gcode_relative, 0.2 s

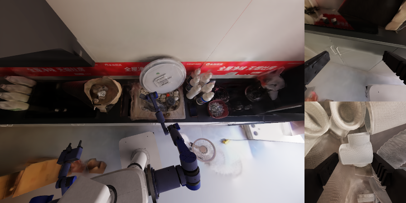R 669 -264 -81, 29 8 -95, -56 -79 -24, 49. L 349 428 114, 85 1 -53, 1 -100 0, 82. Base. Head -28 47. Camera 281 -251 1050, 28 -7 -96, -24 -97 0

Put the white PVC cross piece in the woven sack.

T1 G91 G1 X2.3 Y0.3 Z-8.6 A0.0 B0.1 C-0.1 S50.0
